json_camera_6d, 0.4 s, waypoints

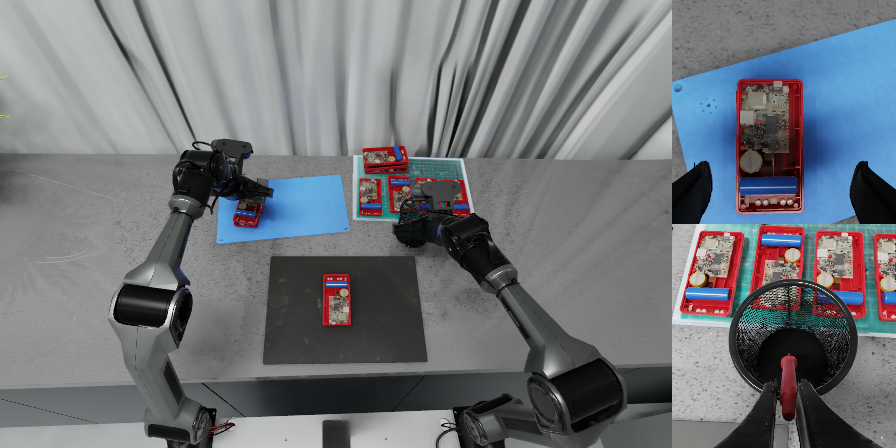R 194 -2 846, -7 -12 99, 100 -5 7, 9. L -212 -78 902, 11 4 99, 98 15 -11, 80. Camera 821, 2 -56 -83
{"right": {"position": [0.194, -0.002, 0.846], "rotation": [-0.040, -0.992, -0.122, 0.996, -0.049, 0.069], "gripper": 0.009}, "left": {"position": [-0.212, -0.078, 0.902], "rotation": [0.159, -0.987, 0.027, 0.982, 0.155, -0.112], "gripper": 0.080}}

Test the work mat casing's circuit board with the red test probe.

{"right": {"position": [0.194, -0.042, 0.736], "rotation": [-0.044, -0.980, -0.195, 0.991, -0.067, 0.112], "gripper": 0.000}, "left": {"position": [-0.212, -0.078, 0.901], "rotation": [0.159, -0.987, 0.027, 0.982, 0.155, -0.111], "gripper": 0.080}}
